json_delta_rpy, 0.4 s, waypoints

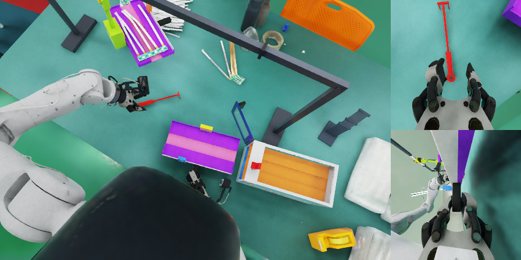R 232 29 66, 56 83 0, 0 0 -100, 19. L 370 364 74, 34 -38 -86, -74 -68 1, 48. Camera 198 -7 982, 20 12 -97, 52 -85 0

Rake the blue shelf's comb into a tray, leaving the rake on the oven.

{"right": {"position": {"x": -7.4, "y": -8.1, "z": -1.8}, "rotation": {"roll": -0.1, "pitch": 0.1, "yaw": -0.5}, "grip": 0.00}, "left": {"position": {"x": 8.9, "y": 11.4, "z": -9.4}, "rotation": {"roll": 0.0, "pitch": 0.1, "yaw": 2.2}, "grip": 0.41}}
